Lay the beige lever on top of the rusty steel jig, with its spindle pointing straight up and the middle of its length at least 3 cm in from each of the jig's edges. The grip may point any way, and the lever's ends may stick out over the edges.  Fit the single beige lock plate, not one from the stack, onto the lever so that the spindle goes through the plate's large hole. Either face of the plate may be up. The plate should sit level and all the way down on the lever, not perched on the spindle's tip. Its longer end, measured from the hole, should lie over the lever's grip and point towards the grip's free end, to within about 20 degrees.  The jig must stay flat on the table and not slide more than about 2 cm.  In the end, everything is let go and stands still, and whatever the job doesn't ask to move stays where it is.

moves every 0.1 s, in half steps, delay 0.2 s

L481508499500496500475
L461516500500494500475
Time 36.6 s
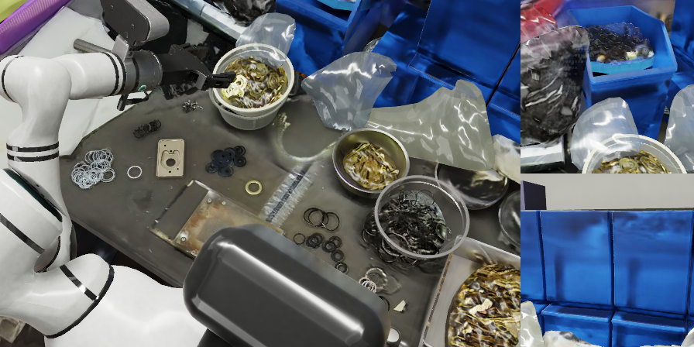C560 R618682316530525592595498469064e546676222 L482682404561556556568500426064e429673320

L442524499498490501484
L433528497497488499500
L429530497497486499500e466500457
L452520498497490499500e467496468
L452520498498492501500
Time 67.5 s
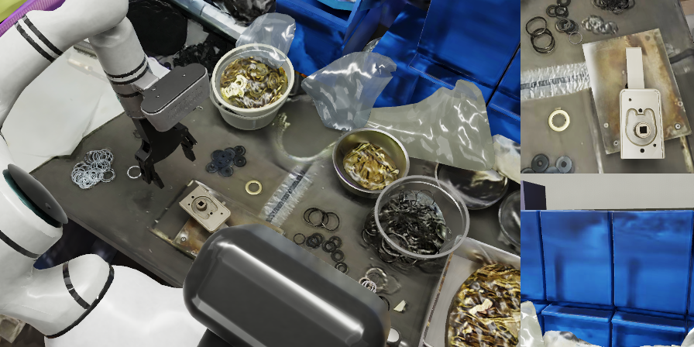C560 R618682316530525592595498469064e546676222 L465702367518597484432501427063e411639349

hold
hold
hold
hold
hold
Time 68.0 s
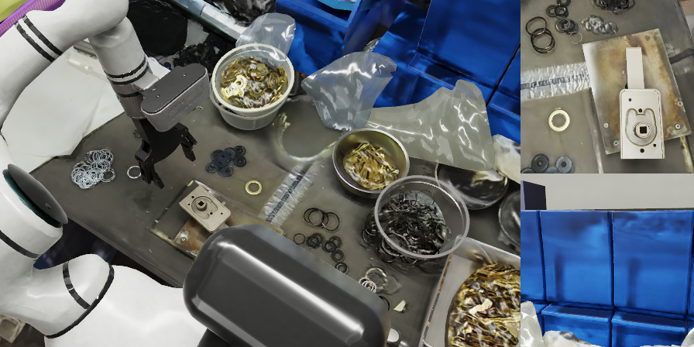C560 R618682316530525592595498469064e546676222 L465702367518597484432501427063e411639349

done
